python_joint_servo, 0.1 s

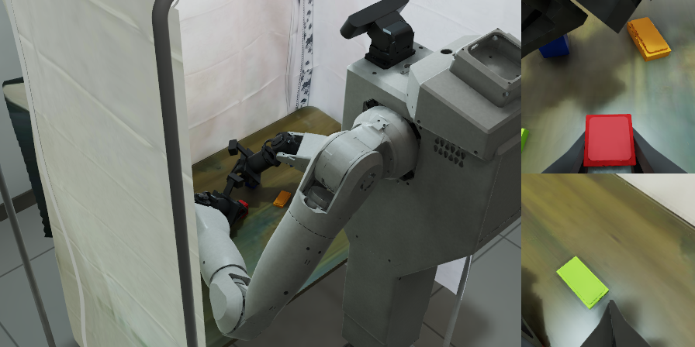R joints -6 -9 30 95 3 -44 21, 566 68 65, 54 55 -64, 71 -70 0, 0. L joints 6 35 -27 -91 1 9 61, 484 103 24, 8 -80 -60, -100 -9 0, 31. Camera -744 1103 1570, 56 -49 -66, -66 -75 0
right.servo_j([-0.106, -0.163, 0.519, 1.663, 0.044, -0.763, 0.367])
right.gripper.move(0.000)
left.servo_j([0.101, 0.603, -0.475, -1.592, 0.022, 0.158, 1.069])
left.gripper.move(0.031)

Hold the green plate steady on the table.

left.servo_j([0.101, 0.611, -0.466, -1.626, 0.027, 0.192, 1.078])
left.gripper.move(0.019)
